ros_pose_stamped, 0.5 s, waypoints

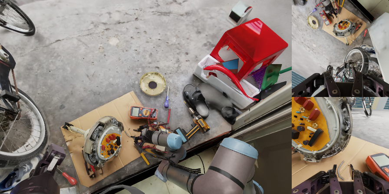R 556 57 68, 45 65 -61, 82 -57 0, 39. L 393 270 719, 62 26 -74, -64 72 -27, 57. Camera 302 50 1138, 41 -11 -91, -26 -97 0
right_pose: {position: {x: 0.5559, y: 0.0570, z: 0.0680}, orientation: {x: -0.794, y: -0.419, z: -0.390, w: 0.203}}
right_gripper: {position: 0.0388}
left_pose: {position: {x: 0.3934, y: 0.2696, z: 0.7187}, orientation: {x: -0.376, y: 0.854, z: -0.003, w: 0.359}}
left_gripper: {position: 0.0567}

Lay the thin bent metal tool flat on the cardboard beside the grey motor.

right_pose: {position: {x: 0.5177, y: -0.0066, z: 0.1678}, orientation: {x: -0.794, y: -0.419, z: -0.390, w: 0.203}}
right_gripper: {position: 0.0389}
left_pose: {position: {x: 0.3927, y: 0.2695, z: 0.7191}, orientation: {x: -0.376, y: 0.854, z: -0.003, w: 0.359}}
left_gripper: {position: 0.0569}
